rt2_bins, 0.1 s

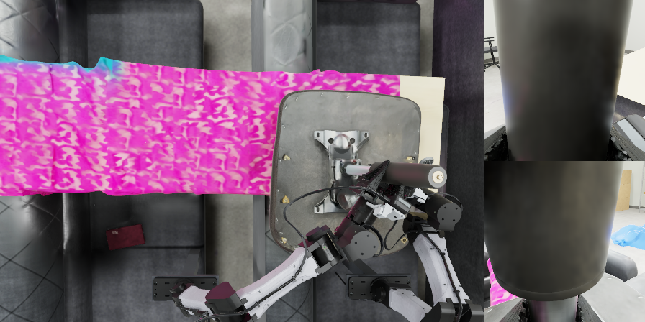R 388 -180 260, 44 90 5, 90 -43 -10, 27. L 396 -195 357, 83 -56 2, -55 -83 -11, 49. Camera 450 178 1211, -4 -4 -100, 1 -100 4

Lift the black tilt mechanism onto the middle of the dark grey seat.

0 129 124 128 126 128 128 255 129 125 127 126 128 128 237
